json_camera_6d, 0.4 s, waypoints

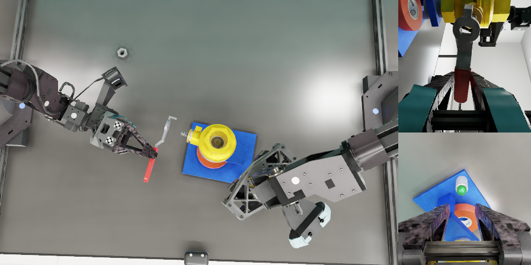R 100 93 720, -11 8 99, -69 71 -13, 34. L -93 40 691, 90 43 1, 7 -11 -99, 19. Camera 811, 1 -18 -98
{"right": {"position": [0.100, 0.093, 0.720], "rotation": [0.716, 0.698, 0.024, -0.690, 0.712, -0.133], "gripper": 0.034}, "left": {"position": [-0.093, 0.040, 0.691], "rotation": [0.427, -0.895, 0.129, 0.067, -0.111, -0.992], "gripper": 0.019}}

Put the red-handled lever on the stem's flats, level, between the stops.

{"right": {"position": [0.100, 0.093, 0.719], "rotation": [0.716, 0.698, 0.023, -0.690, 0.712, -0.133], "gripper": 0.033}, "left": {"position": [-0.085, 0.044, 0.679], "rotation": [0.460, -0.873, 0.162, 0.013, -0.176, -0.984], "gripper": 0.007}}
